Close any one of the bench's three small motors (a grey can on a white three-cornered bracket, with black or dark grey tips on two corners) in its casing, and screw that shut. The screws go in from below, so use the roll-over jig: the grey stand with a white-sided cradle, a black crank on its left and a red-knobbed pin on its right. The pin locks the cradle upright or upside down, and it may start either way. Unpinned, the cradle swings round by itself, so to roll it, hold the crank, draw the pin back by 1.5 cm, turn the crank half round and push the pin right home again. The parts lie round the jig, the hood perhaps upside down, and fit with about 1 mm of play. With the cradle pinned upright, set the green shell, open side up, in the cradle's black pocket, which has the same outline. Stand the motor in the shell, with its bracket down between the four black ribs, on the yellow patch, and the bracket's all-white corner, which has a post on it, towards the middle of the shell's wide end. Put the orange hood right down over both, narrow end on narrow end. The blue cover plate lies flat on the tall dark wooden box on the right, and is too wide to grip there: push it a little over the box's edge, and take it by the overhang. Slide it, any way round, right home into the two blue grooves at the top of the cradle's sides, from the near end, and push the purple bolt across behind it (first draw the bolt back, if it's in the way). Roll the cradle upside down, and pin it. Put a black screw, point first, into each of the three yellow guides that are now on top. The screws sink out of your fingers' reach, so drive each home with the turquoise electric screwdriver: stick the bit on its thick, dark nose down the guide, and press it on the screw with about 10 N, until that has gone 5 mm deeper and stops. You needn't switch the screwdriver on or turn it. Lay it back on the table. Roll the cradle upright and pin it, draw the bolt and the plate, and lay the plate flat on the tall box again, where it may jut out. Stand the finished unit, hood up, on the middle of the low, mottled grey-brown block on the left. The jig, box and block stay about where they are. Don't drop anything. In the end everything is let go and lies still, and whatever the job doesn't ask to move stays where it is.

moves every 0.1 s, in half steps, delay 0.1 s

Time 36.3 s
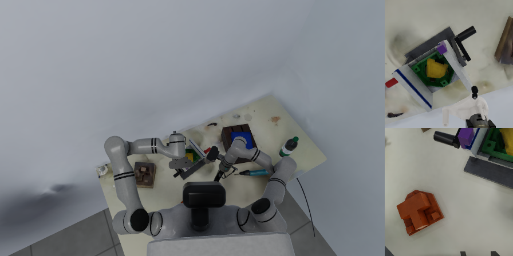C557 R535794350478596483531524592040e598721339 L483748387497588548400497499024e433678341

R519530483503464503500 L522498527500536500490
R516530485503464503500 L524500521501536498490
R514532484504464506500 L521504518501536498490
R514532484504464506500 L520508516501534498490
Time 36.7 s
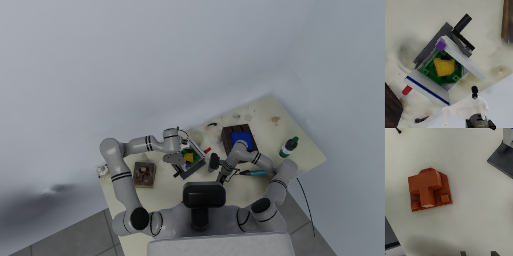C557 R539800347480596480503522598040e600723337 L488749391510588547404497528024e429682341

R510520491501480503500 L518516509498534499490
R501506498 L519518507498536499490
L520524503498536499490
L522528499499536497490
